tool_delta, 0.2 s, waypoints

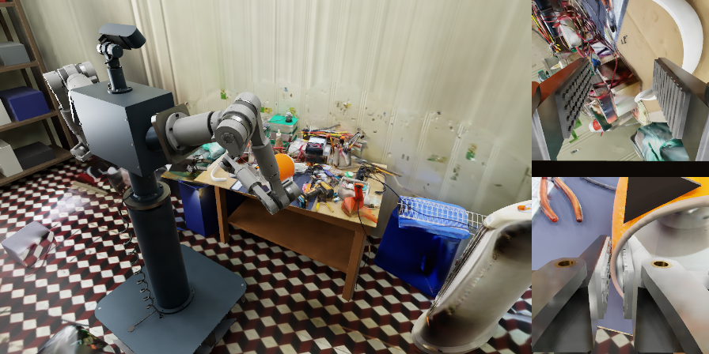R -51 818 1271, 36 62 70, 93 -32 -20, 7. L -310 798 1358, 72 43 54, -54 84 4, 43. Camera 910, 0 54 84, 100 0 0

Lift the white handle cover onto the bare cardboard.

R494497500499501501493 L500500500500500500502
